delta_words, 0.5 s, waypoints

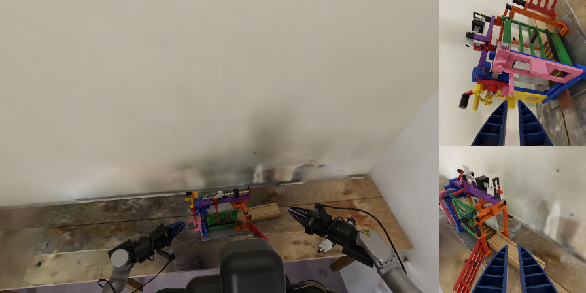R 284 933 421, -72 32 61, 64 0 76, 12. L -204 1023 402, 79 16 60, 6 94 -33, 14. Camera 1203, -2 76 65, 100 3 0

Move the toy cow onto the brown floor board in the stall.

R right 1 near 1 ccw 1 tipright 2 open 41 L left 2 up 1 tipaway 5 tipleft 4 close 1
